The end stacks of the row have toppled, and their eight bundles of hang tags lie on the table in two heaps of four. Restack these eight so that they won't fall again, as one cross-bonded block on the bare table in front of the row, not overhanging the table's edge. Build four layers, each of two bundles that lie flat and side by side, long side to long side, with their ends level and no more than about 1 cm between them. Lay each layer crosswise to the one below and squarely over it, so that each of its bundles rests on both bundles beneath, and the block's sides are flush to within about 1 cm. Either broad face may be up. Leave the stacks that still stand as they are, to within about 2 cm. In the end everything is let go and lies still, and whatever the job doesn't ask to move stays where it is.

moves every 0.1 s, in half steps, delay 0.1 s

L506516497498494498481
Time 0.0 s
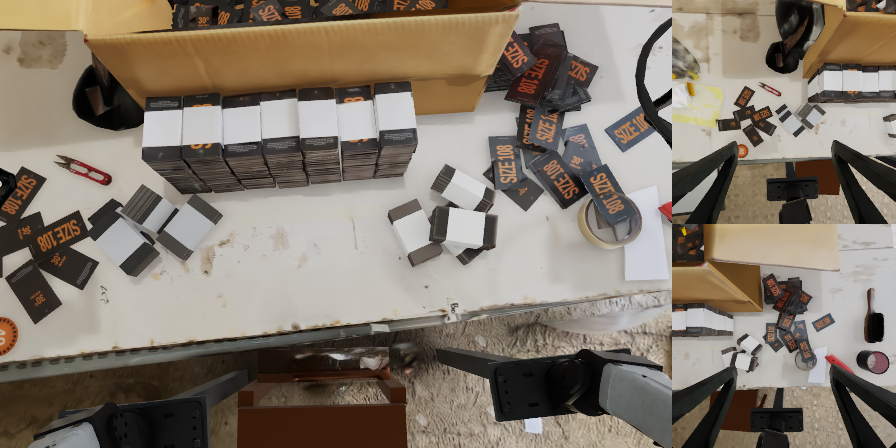C579 R585602293494587549600503506098 L409603277499590544600498508098

L513532495496488498481
L521554490492478497491
L527558489496470498500
L521550490500468498500
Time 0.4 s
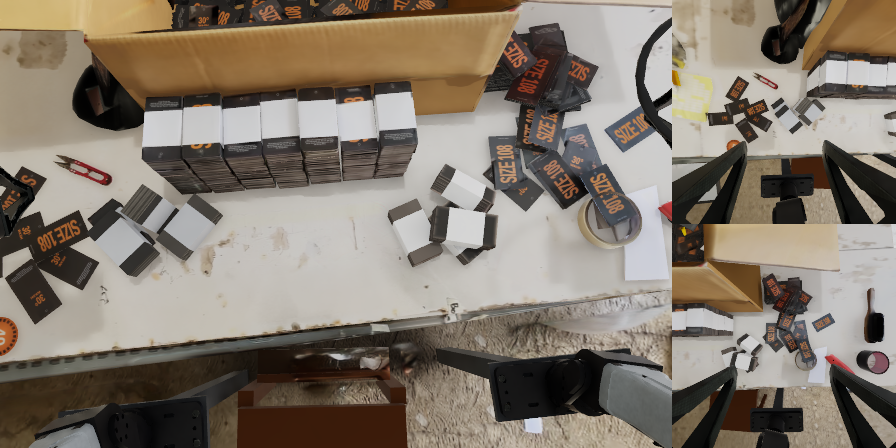C579 R585602293494587549600503506098 L413611276500593538599495511080

L519552492500462500500
L517556496502458500500
L521560494500458500500
L519564494500456500500
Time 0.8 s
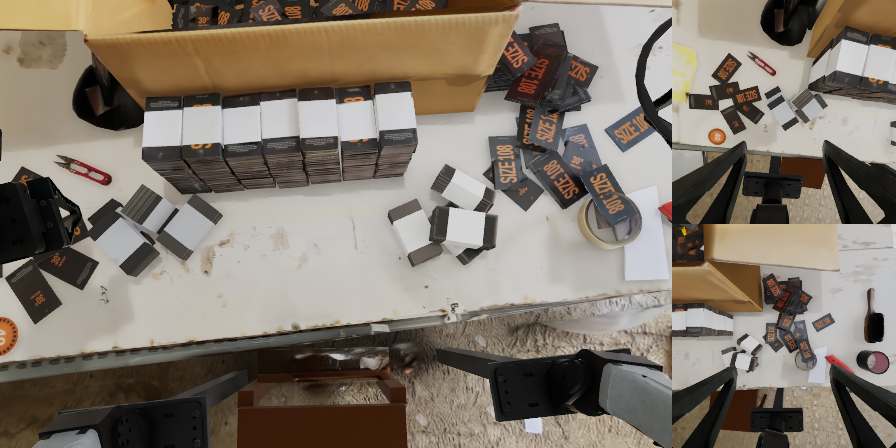C579 R585602293494587549600503506098 L418623272496595531597495525080

L519562496502454500500
L517562496502454502500
L512564497502452502500
L508568501504452502500
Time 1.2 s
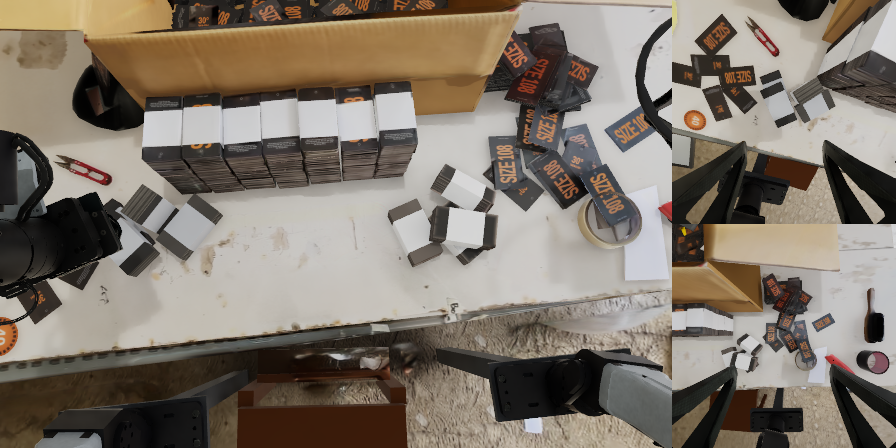C579 R585602293494587549600503506098 L423635270492597525591497541080

L506570503504454502500
L501570506502456504500
L499564510502458504500
L495556512503464506500
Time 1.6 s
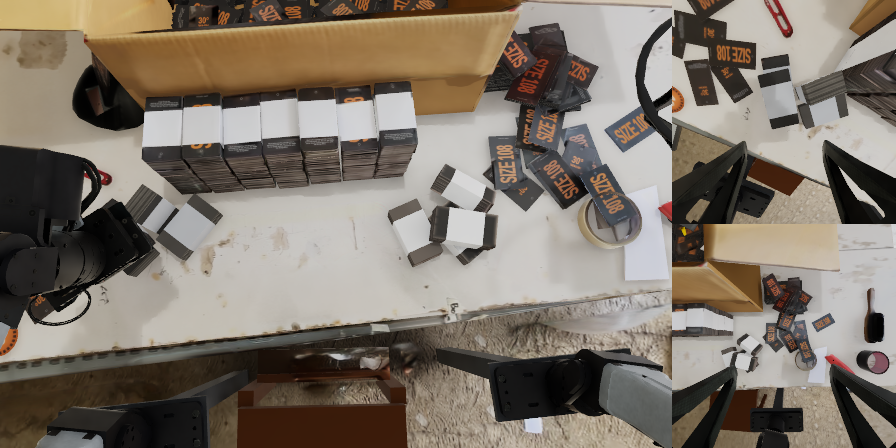C579 R585602293494587549600503506098 L426648268488597520582499558080

L495546510503468506500
L493530509504476504500
L493524507504482504500
L492522503504488504500
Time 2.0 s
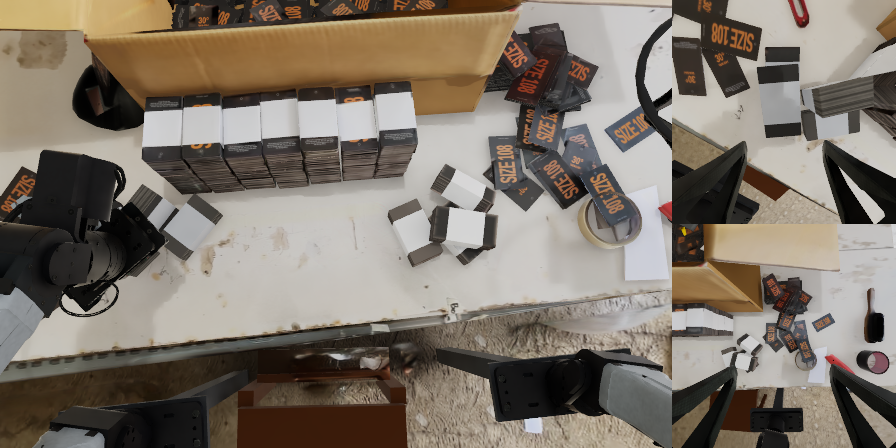C579 R585602293494587549600503506098 L427655269485597518573499568080

L492522501501490506500
L492522499499492506500
L492520501499494506500
L492520499499496506500
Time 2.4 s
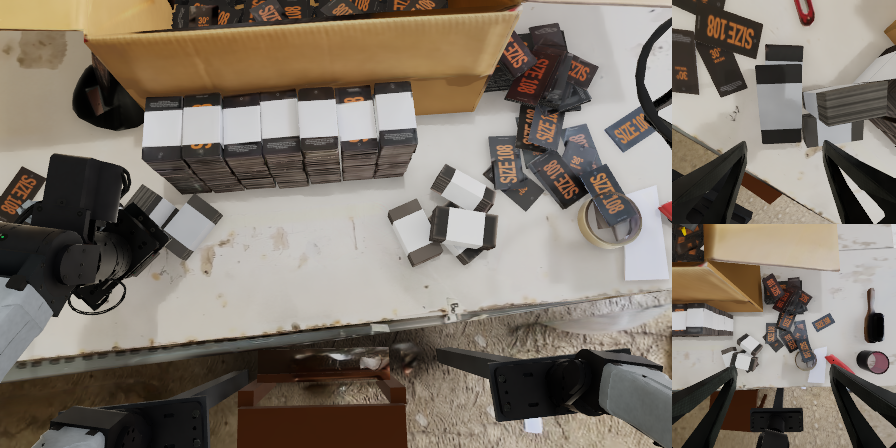C579 R585602293494587549600503506098 L426658269484597518571498571080

L492520497499496506500
L492514497499496506500
L492508497499496506500
L492504497499496506500
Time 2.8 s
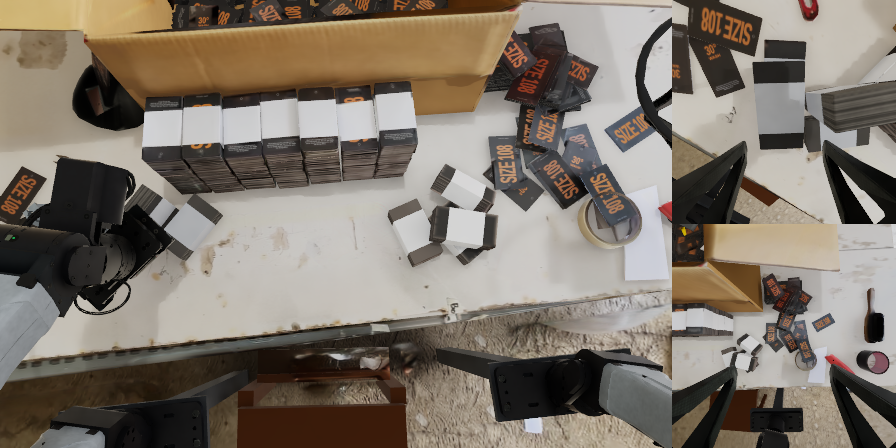C579 R585602293494587549600503506098 L426661270484597518570498571080

L492504495499496506500
L492502495497498506500
L494502495
L496500498
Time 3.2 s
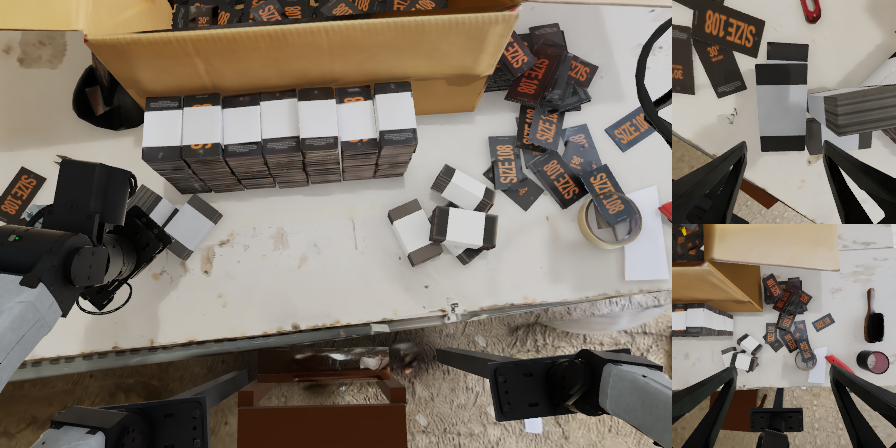C579 R585602293494587549600503506098 L426661270482597518569499572080

hold
hold
hold
hold
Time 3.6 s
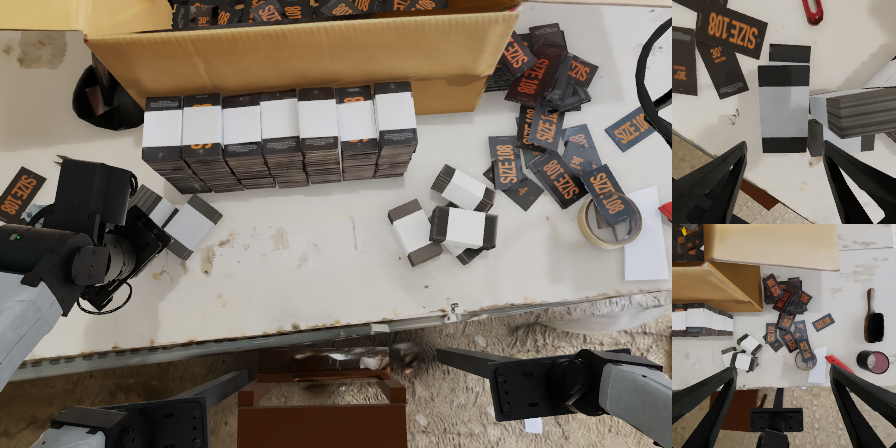C579 R585602293494587549600503506098 L425661269481597518569500572080

hold
hold
hold
hold
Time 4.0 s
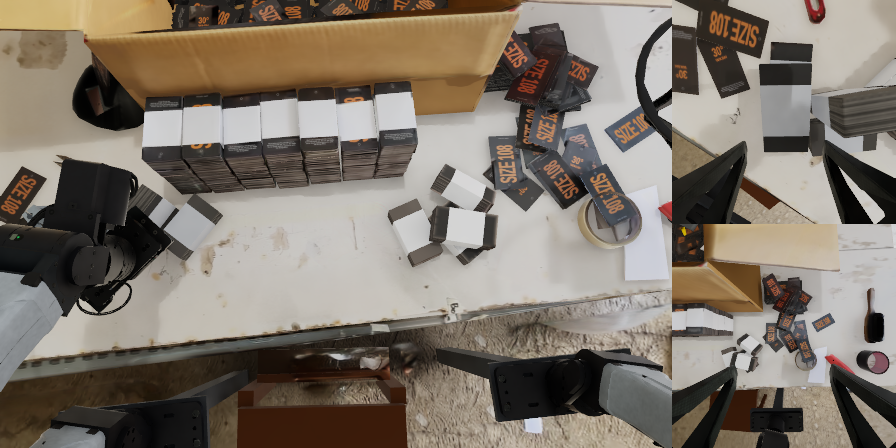C579 R585602293494587549600503506098 L425662269481597517569501572080

hold
L502506504
L501514508504500498500
L499522508
L497528508
L497528506
L497526506
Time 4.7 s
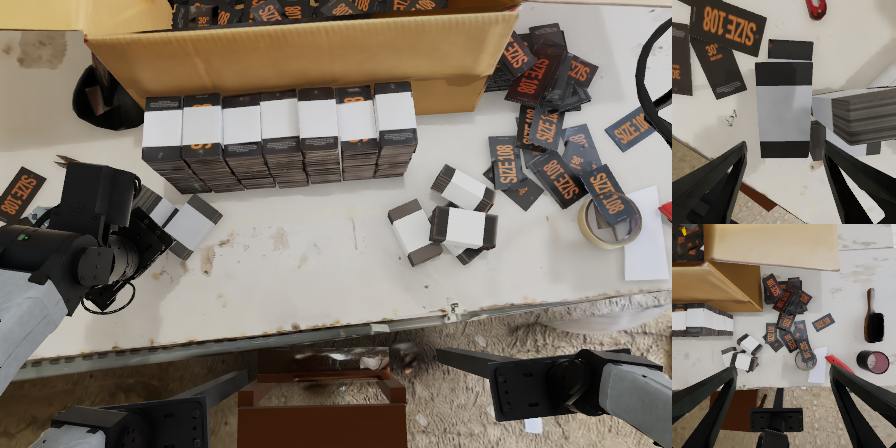C579 R585602293494587549600503506098 L425664269481597517569501572080

L500522504
L498522500500500500500
L498522498
L498518500
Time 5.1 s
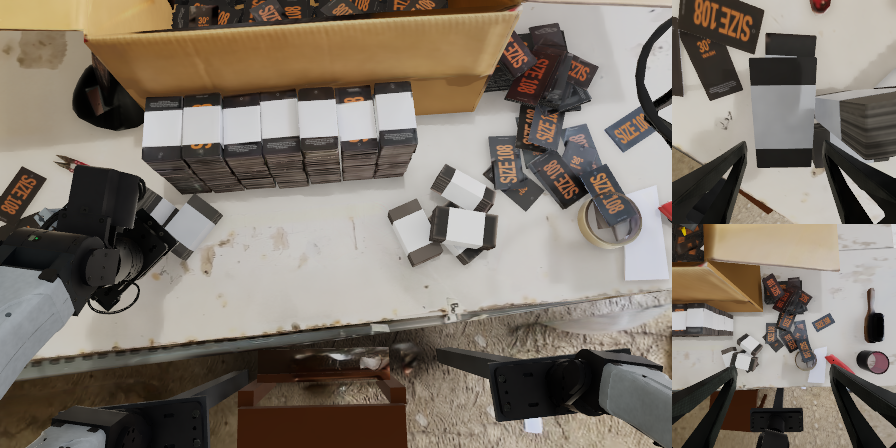C579 R585602293494587549600503506098 L425667270481597517569501572080

L498512500
L498508500
L496506500
L496506498
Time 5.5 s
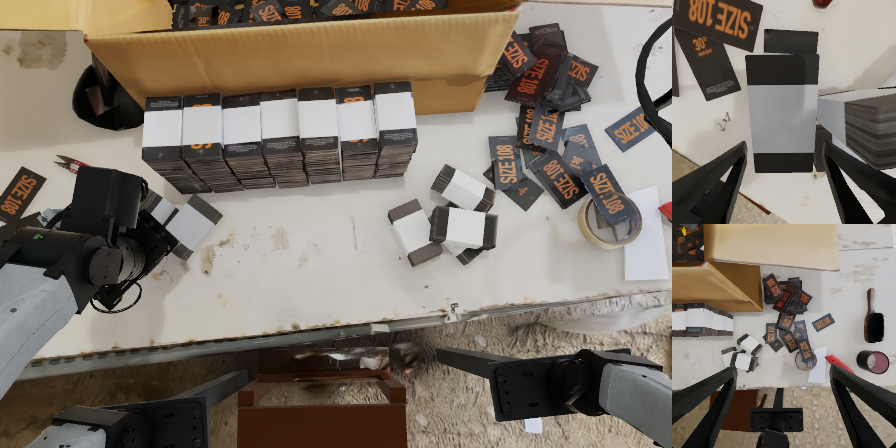C579 R585602293494587549600503506098 L425668270481597517569501572080

L496506498
L498506498
hold
hold
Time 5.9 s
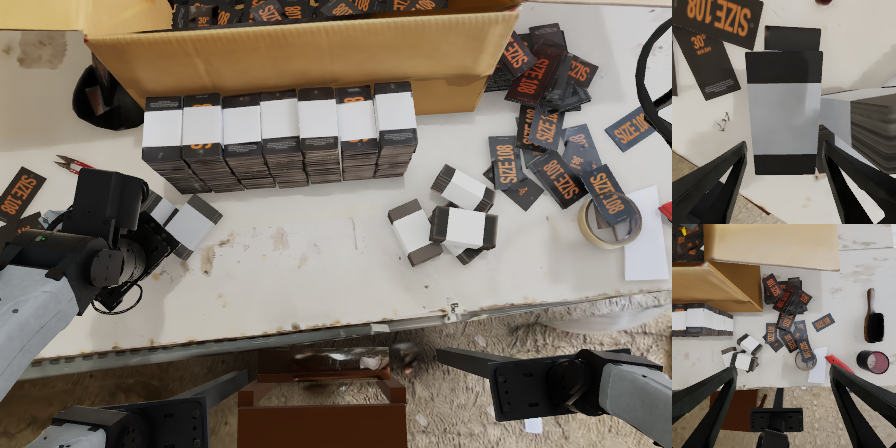C579 R585602293494587549600503506098 L425669269481597517569501572080

hold
hold
hold
hold
L498500500500502500460
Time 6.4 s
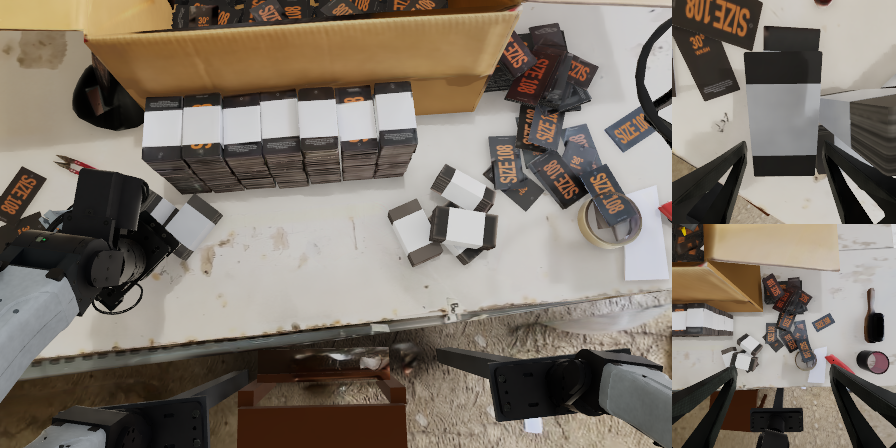C579 R585602293494587549600503506098 L425669270481597518569501572080

L500500500500500500460
L500498500500500500472
L500498500500500500487
L500498500500500500488
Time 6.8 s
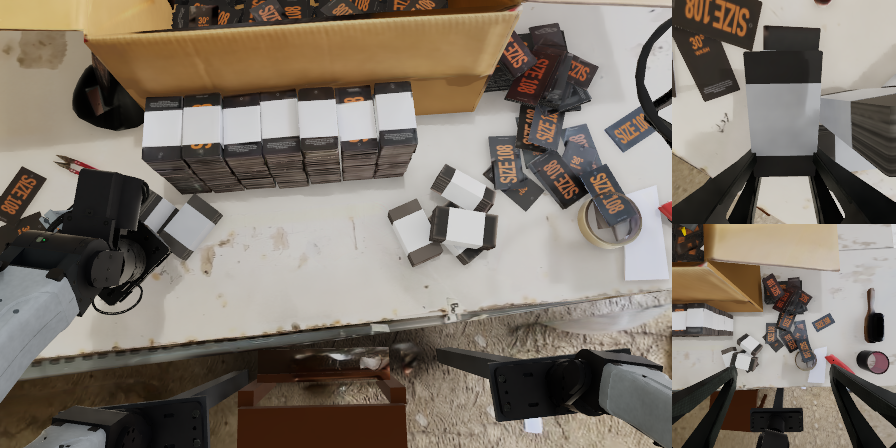C579 R585602293494587549600503506098 L425669270481597518570501572046

L500498500500500500488
R496508500498502502500 L500484500
R490516501498504504500 L500468500
R484528500493508505500 L500438502
R478532502493510507500 L501410506
R480524502495512506500 L501410510
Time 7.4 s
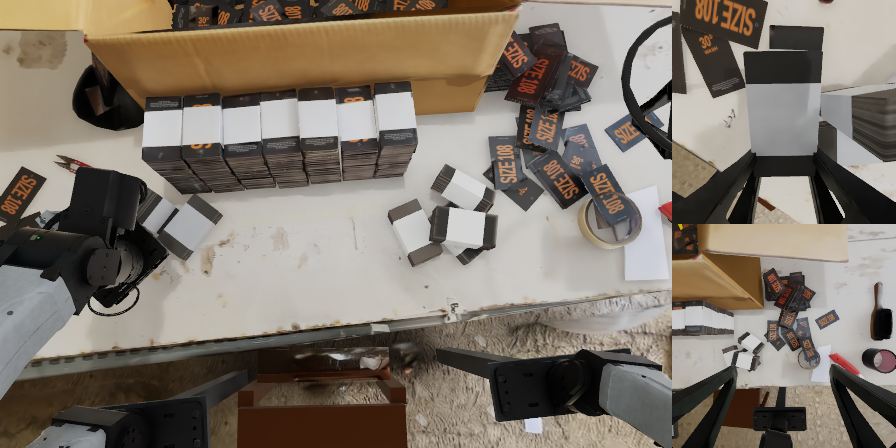C579 R583606293493589546600505505098 L425666269481597516570502572046

R480528502497514508500 L500410502
R476532502495516510500 L499412492
R472538501495518510500 L499404492
R468540503493520509500 L521408488500504500490
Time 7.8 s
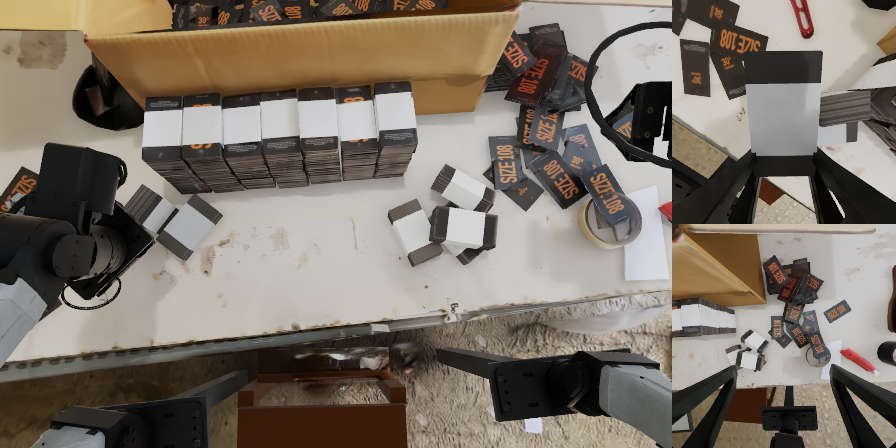C579 R579612293492591541600509499098 L425652271481597518570501572046

R467544505493524511500 L544420478498508500490
R472540503495524510500 L555436471496510500490
R471542505493524509500 L567454471496514500490
R471542505493524509500 L571466471498516500490
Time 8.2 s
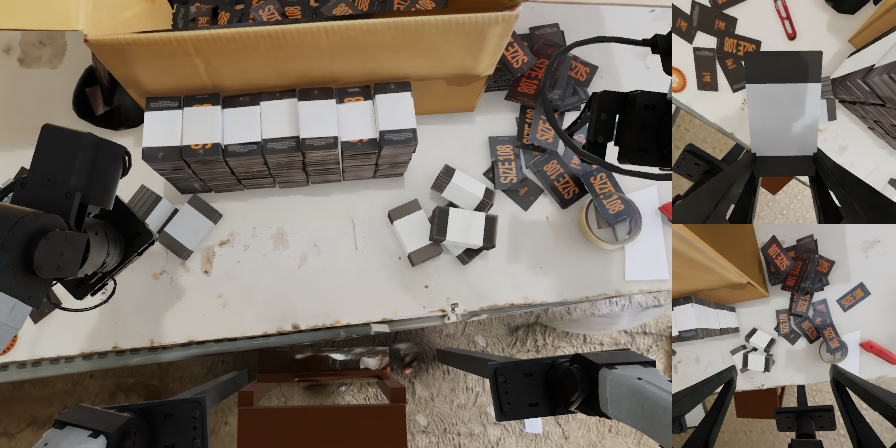C579 R573621293491593536599513491098 L432642269482597518574501567046

R471544507493524509500 L579476470500518500490
R471550507491524509500 L581480474502520498490
R469552509489524509500 L583482478502518498490
R469552509489524509500 L582484482502518498490
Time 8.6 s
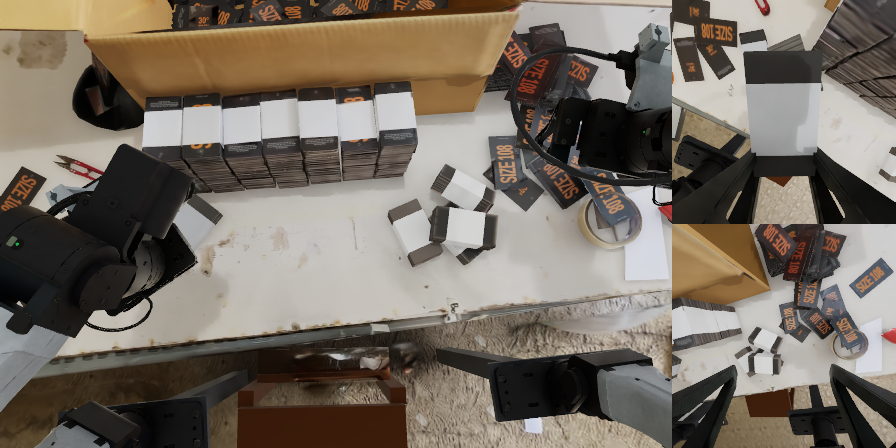C579 R568629293490594532597517481098 L445640264486597519583502555046

R469552509489524509500 L584488482502520498490
R469552507489524509500 L584490482502520498490
R467552507489522509500 L584488480502520498490
R465552507489522507500 L588494483504520498490
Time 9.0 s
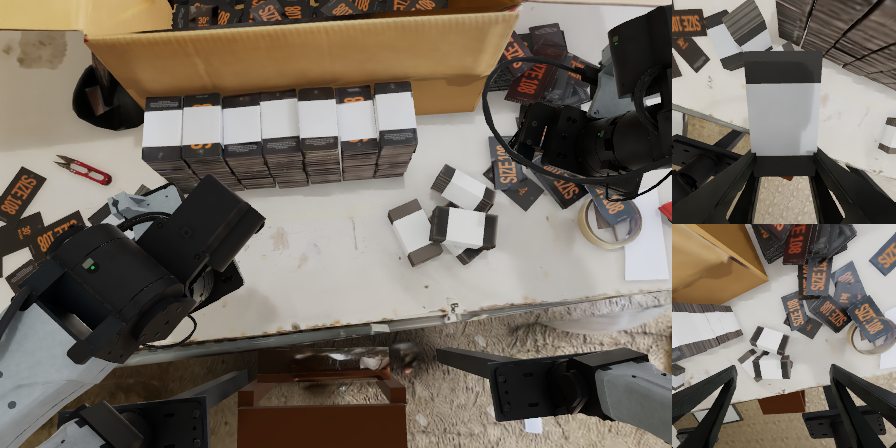C579 R563638294489596526594519470098 L459639260489597520590502543046

R465554507487522509500 L588502483504520498490
R465552507487524509500 L584506484504520498490
R469554505487524509500 L571528491506520499490
R468554503487522509500 L560546498509522495490
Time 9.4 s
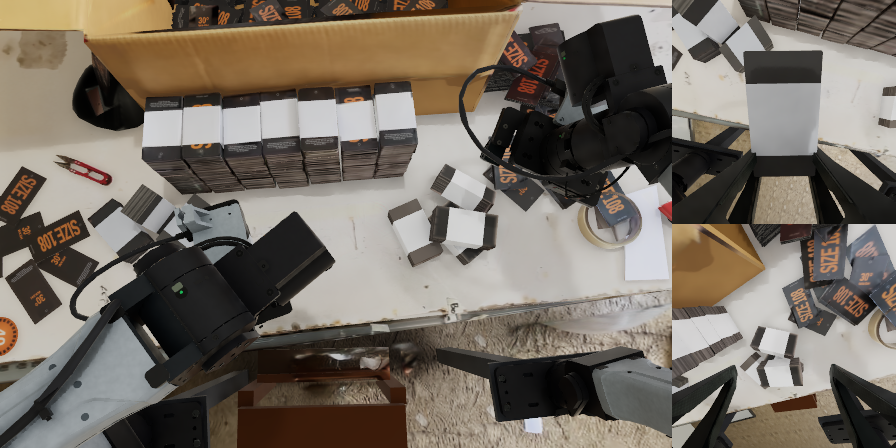C579 R558647295489597521590519460098 L471642256490598520596503529046

R470552501487522507500 L550562499508522497490
R474548501489518507500 L534572501506524499490
R480540500489516505500 L528566505506524499490
R486534499491514505500 L523554510509522495490
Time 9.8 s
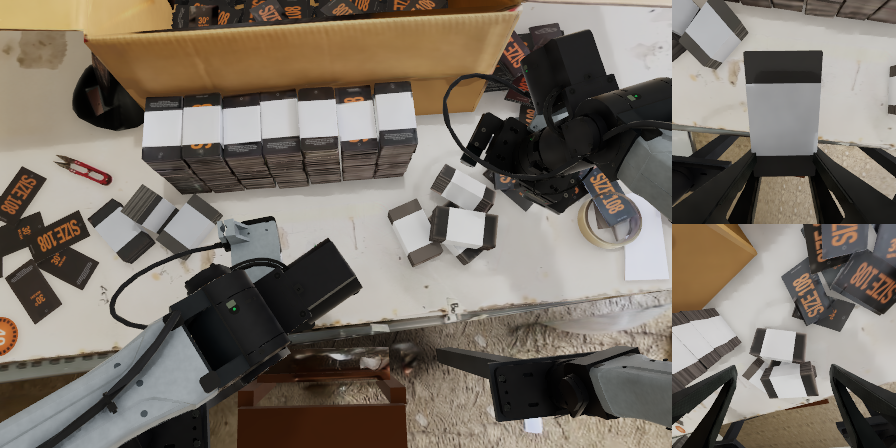C579 R554655295488598516585518452098 L476652254493597521598503519046

R488528499494510503500 L523542510509520495490
R490522495494508503500 L523532510507516495490
R493518493494504501500 L519526508506512497490
R495518493496504502500 L518522506504508498490
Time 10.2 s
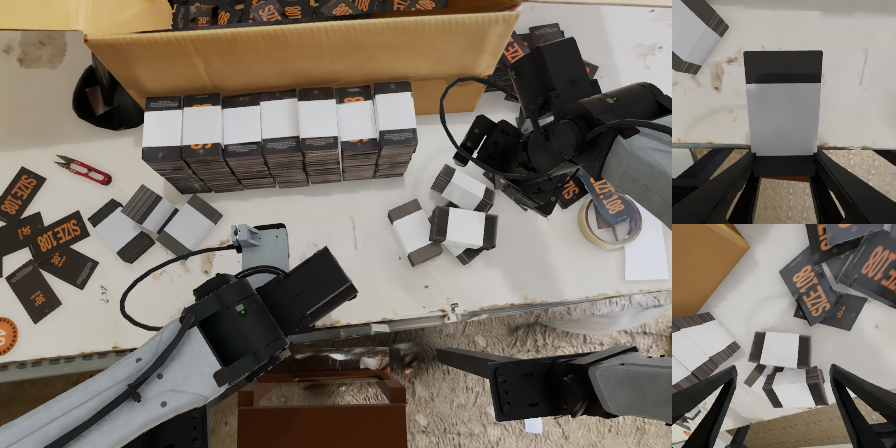C579 R552659296487598515583519447098 L477659254496597523599502511046

R495518491 L512522503504506498490
R497518492 L512520503502506498490
R497516494 L510520501502506500490
R497518494 L510520501
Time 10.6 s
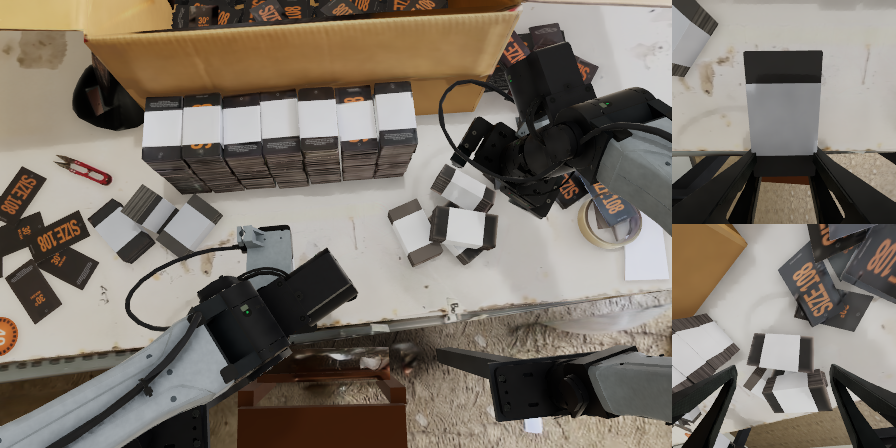C579 R552661296487598515582520446098 L478662255497597524600501509046

R497516492 L510518501
R497512490494500499500 L508514501
R497508490 L508508501
R497506490 L508504499
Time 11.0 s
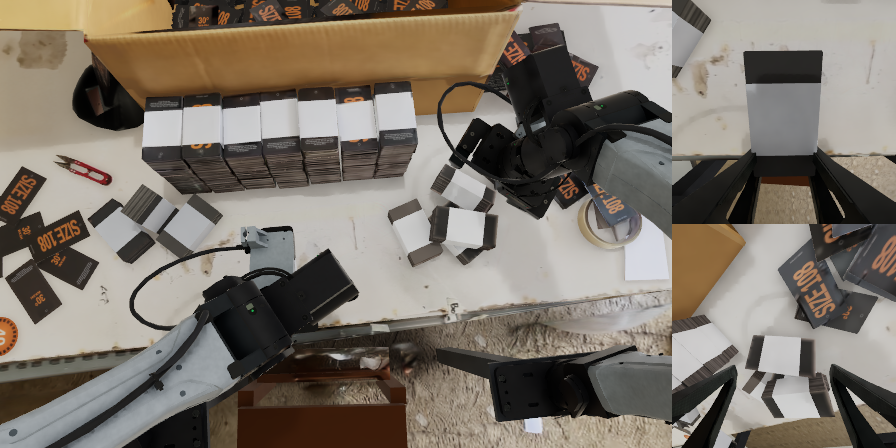C579 R552662296487598516582520446098 L478664255497597524600501509046

R499506490 L506504499
R499506490494500499500 L504504498
R499506490 L504504498
R501504492 L504502498
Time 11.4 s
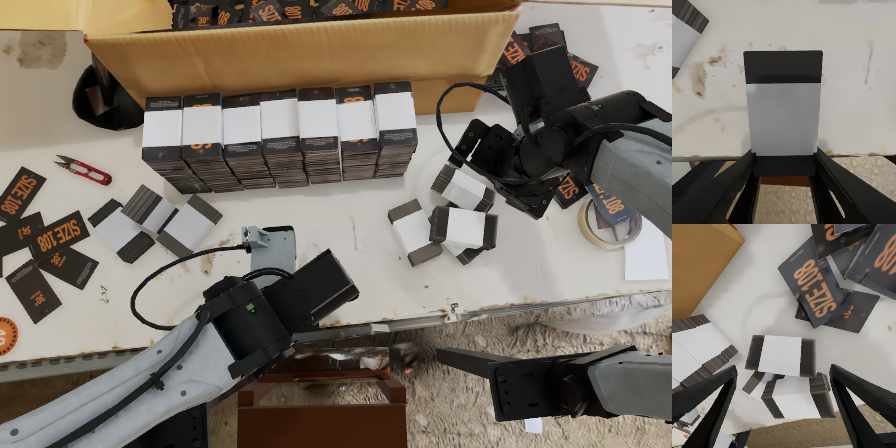C579 R552663296487598515582519446098 L478665255497597524600501508046

R501502494
R500502496
R500502496
R502500496
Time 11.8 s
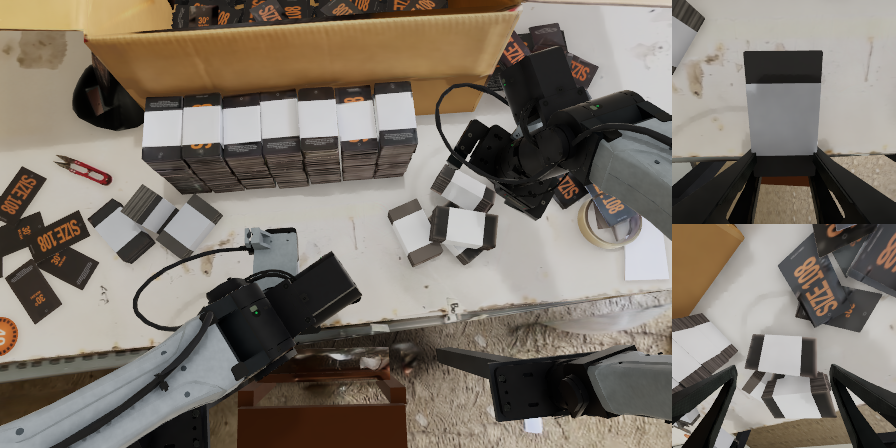C579 R551663296486598514582519446098 L479665255497597524600501507046

hold
hold
hold
hold
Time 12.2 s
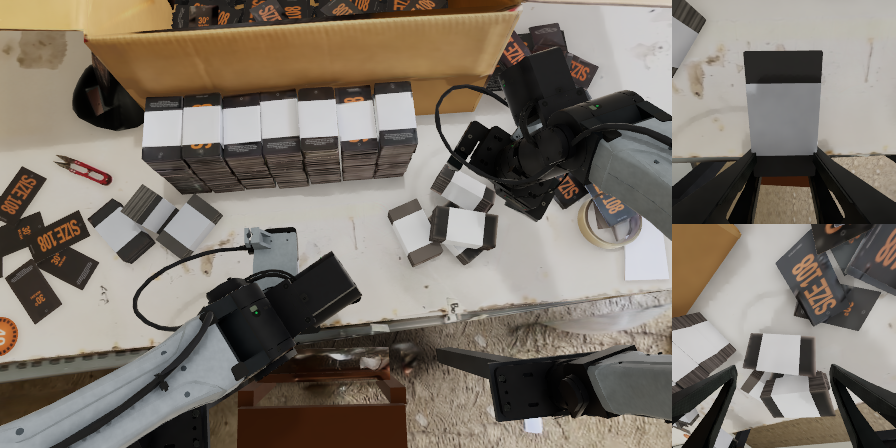C579 R551663295487598513582518446098 L479665255497597525600501507046

hold
R499484492500490500500
R496468483500480500500
R492448463498466500500
R485426450502454502500
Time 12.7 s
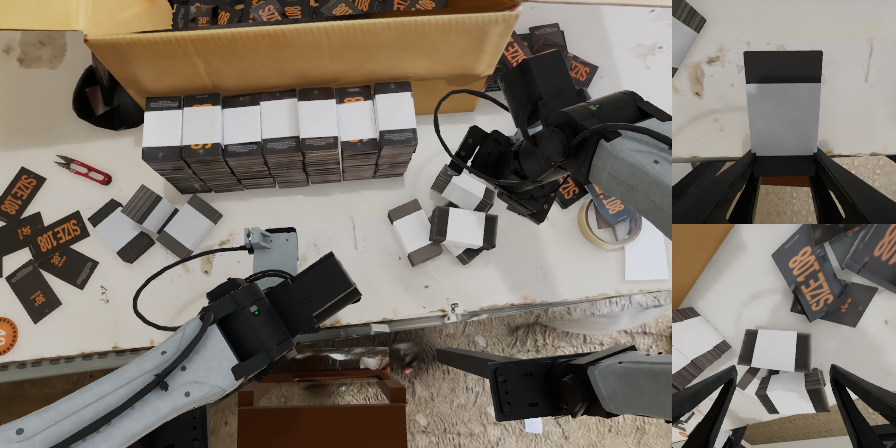C579 R552663293487599510584516448098 L479665255497597525600501507046

R482434444504450504500
R484454442504454504500
R487480444500460504500
R493494453498468502500
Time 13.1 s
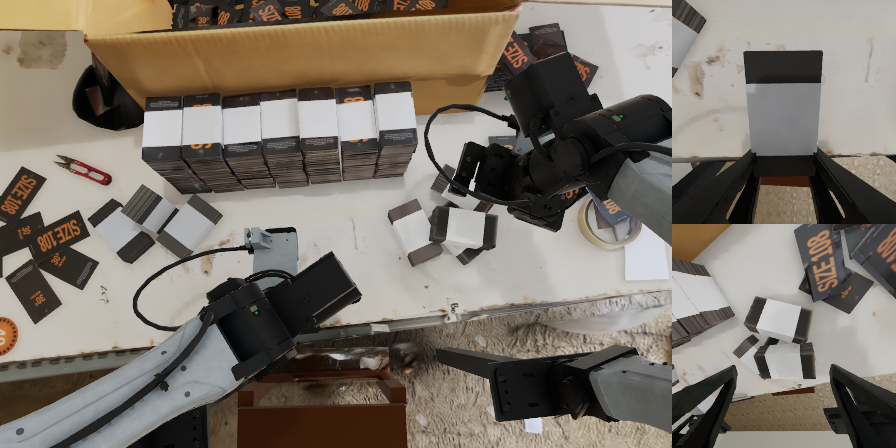C579 R549655285484598508593518467098 L479665255497597525600501507046

R495504465500476502500
R496508481502484502500
R495510489504488502500
R494508497508490503500
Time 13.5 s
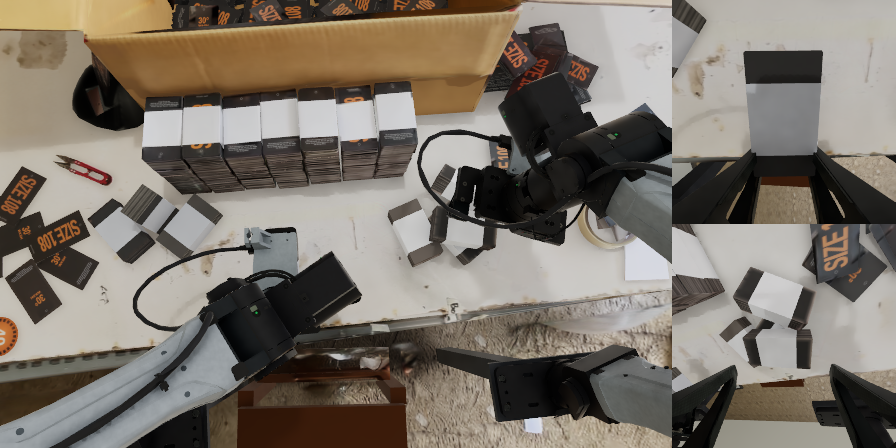C579 R549657279484599502596516476098 L479665255497597525600501507046

R492508501508492505500
R492506503510492505500
R491506505510492505500
R491500507510494505500
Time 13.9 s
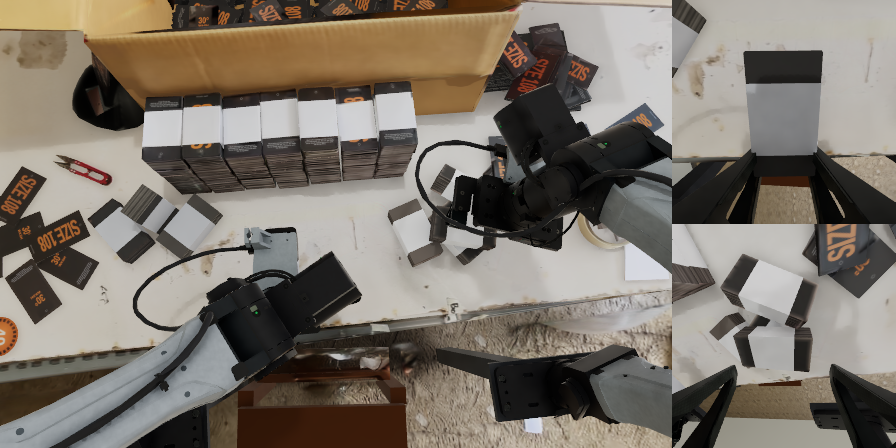C579 R549660277484599501596516478098 L479665255497597525600501507046

R491494509510494505500
R493490511510494505500
R493490509510496505500
R493490507508496505500
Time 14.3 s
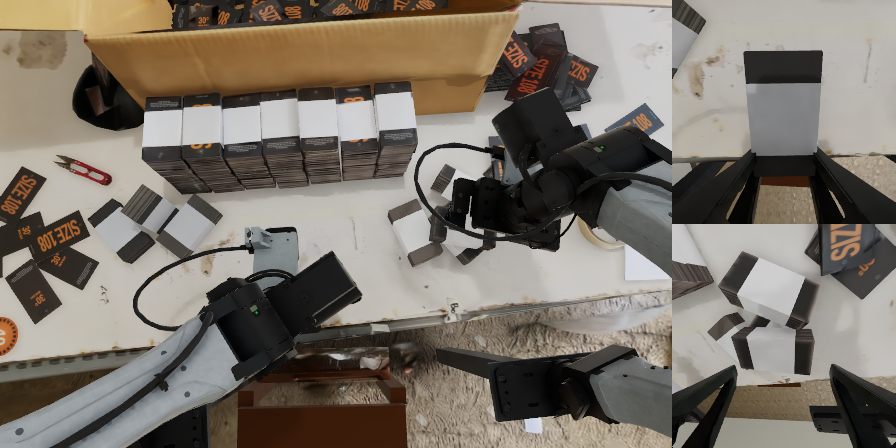C579 R549661277484599501596516479098 L479665255497597525600501507046

R493490507508496505500
R495492506506496503500
R496494504
R498498502
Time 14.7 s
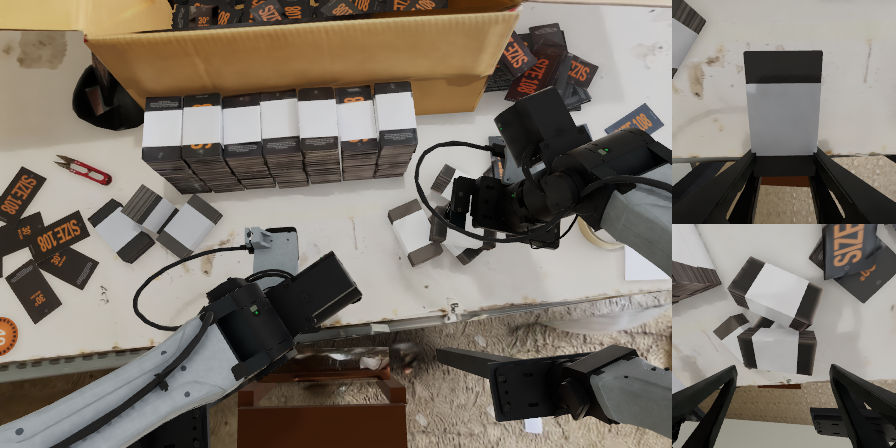C579 R549660278482598504596518481098 L479665255497597525600501507046

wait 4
R498508502502500500500 L500512500
R496516504 L500524502
R496524504 L502534502
R496526504 L498540500
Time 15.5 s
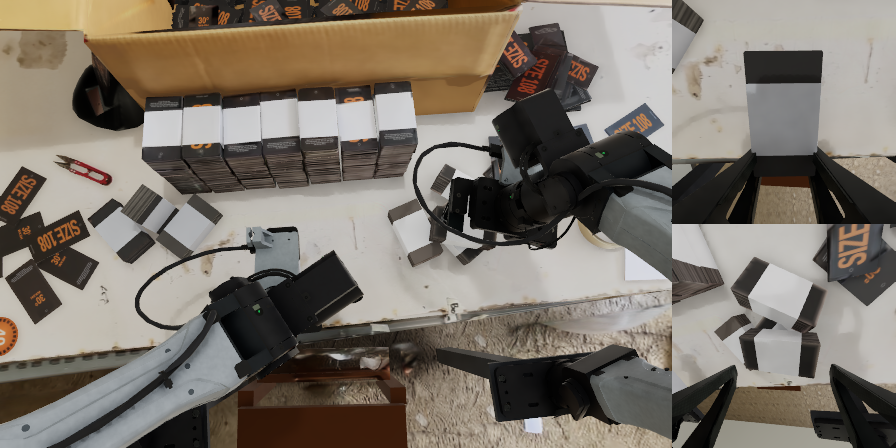C579 R548661278482598505597519482098 L479666255497597525600501507046

R489524505 L494542497
R481522504498504500500 L494542497
R481522504496504498500 L496542498
R486522503496506496500 L496540498
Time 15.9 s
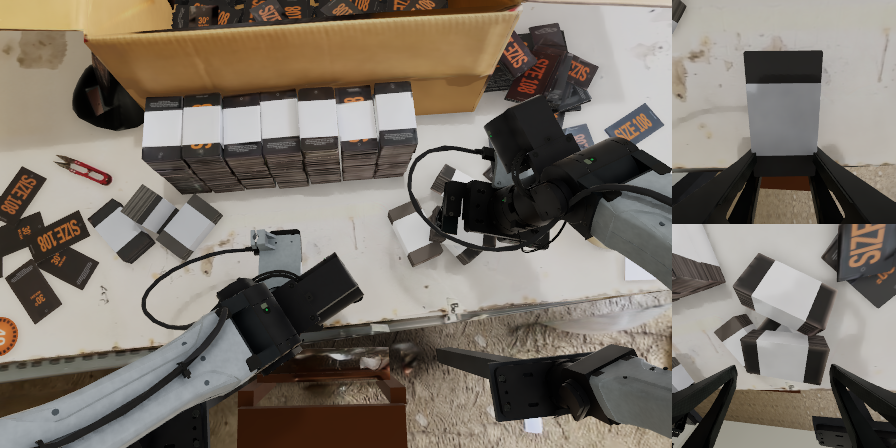C579 R546663278481598505597520484098 L479671255497597524600501507046

R494520503496508496500 L496532498
R500522502495508487500 L496520498
R506526503494508481500 L496514498
R508528503494506477500 L492512495
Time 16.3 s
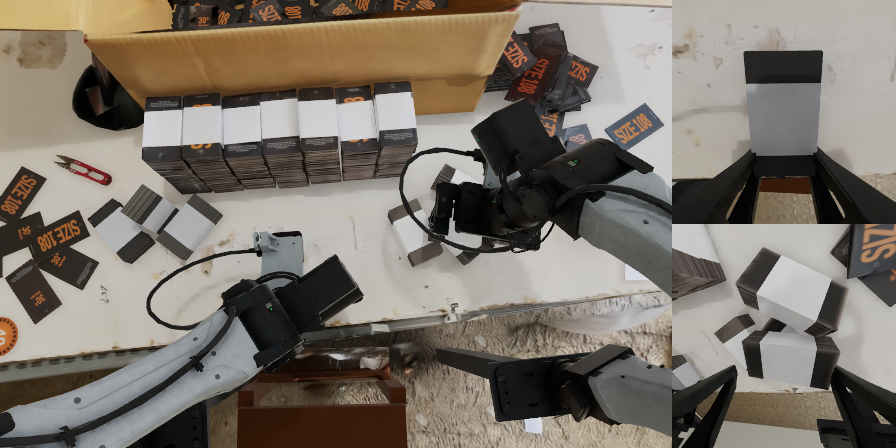C579 R544665278483598504597518483098 L480674256497597525600501507046

R509522507496506476500 L490512495
R507518511498506476500 L489512493
R507518511497506474500 L490508495
R507516507494506477500 L496504498
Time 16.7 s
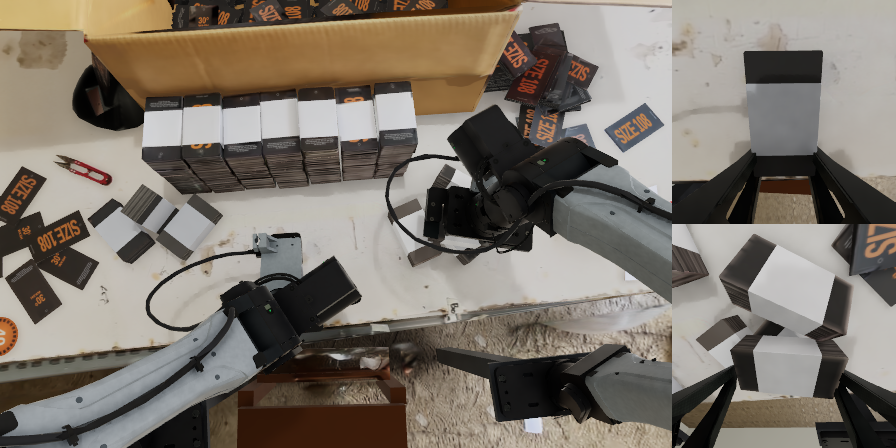C579 R544668278492600503598508484098 L479675255497597525600501507046

R510510505496506483500
R510504503497506490500
R510502503499506492500
R508502503499506492500
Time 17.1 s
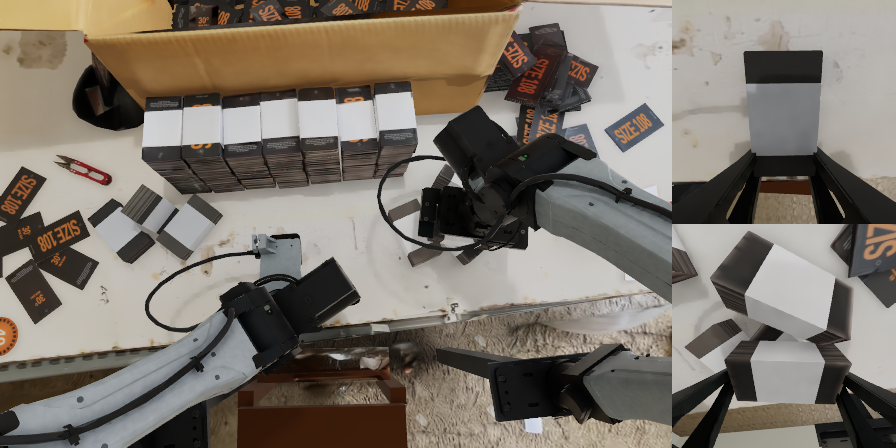C579 R544669278497600502599503484098 L479676255497597525600501507046

R508502501499504494500
R508502501497504494500
R506504499496502496500
R504502500
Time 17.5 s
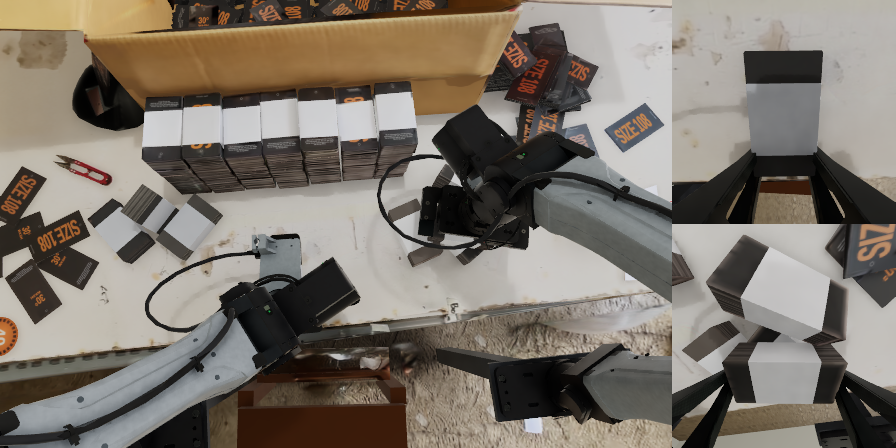C579 R545670279499600502598501482098 L479676255497597525600501507046

hold
hold
hold
hold
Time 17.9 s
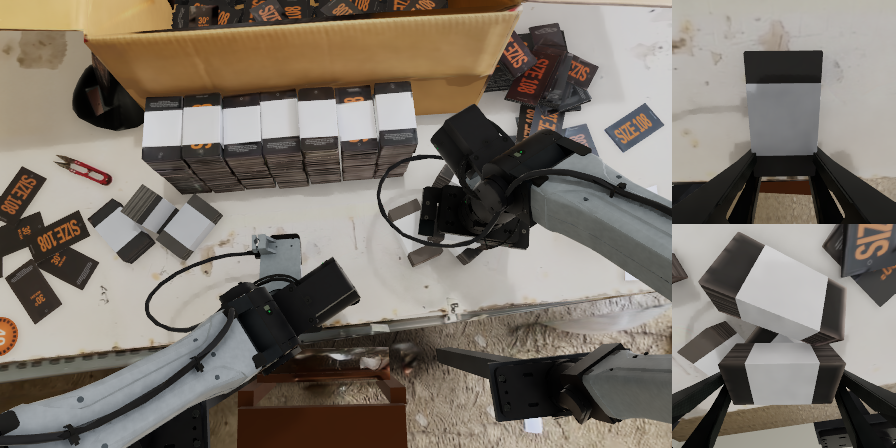C579 R545670278501600501598500482098 L479676255497597525600501507046

R500500500500500500477 L500500500500500500540
R498500500500500500477 L500500500500500500540
R500500500500500500487 L498500500500500500538
R500500500500500500487 L500500500500500500514
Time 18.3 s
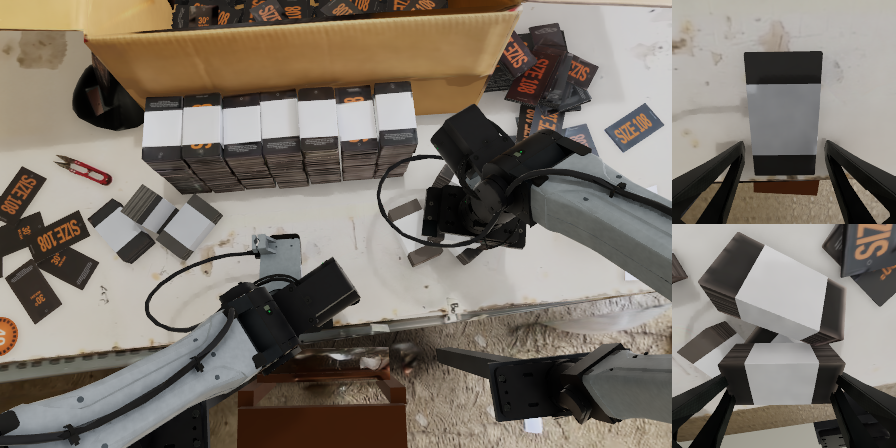C579 R545670278501600501598499482089 L479676255497597525600501507088

R500500500500500500487 L500500500500500500507
hold
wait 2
R498484498 L500492500
R497468494 L500486500
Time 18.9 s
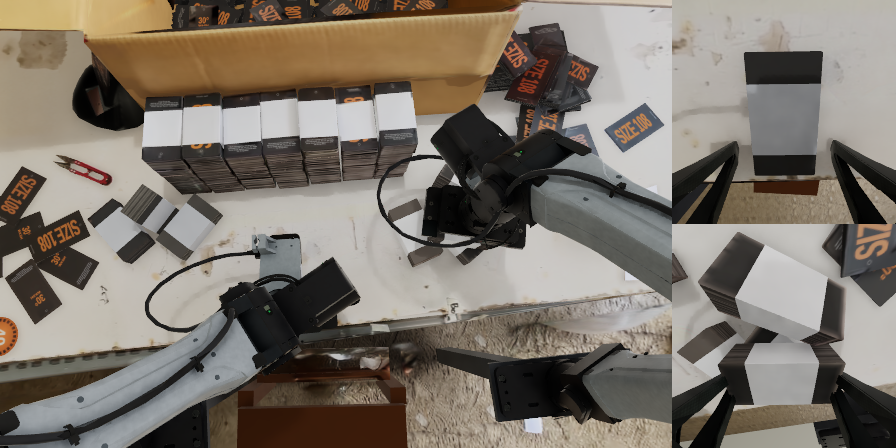C579 R545670278501600501598499482089 L479676255497597525600501507097

R493444487502490500490 L500480500
R492426483502480502490 L502472500
R492418479502466502490 L504464502
R494420477502454502490 L508458505
